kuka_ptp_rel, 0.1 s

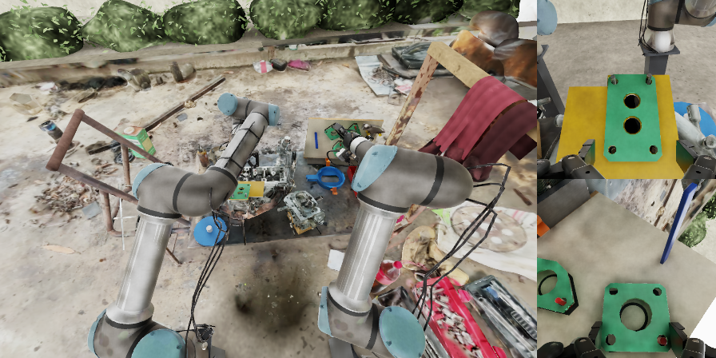R joints 66 -55 105 -208 -59 41, 791 -359 220, 93 15 -32, 16 64 75, 70. L joints 65 -36 35 -41 -105 -12, 582 100 184, -75 8 -66, 12 99 -1, 82. Camera -43 26 924, 63 -4 -77, -8 -100 -2

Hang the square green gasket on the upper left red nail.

R: GRIP(34.8)
L: GRIP(81.8)
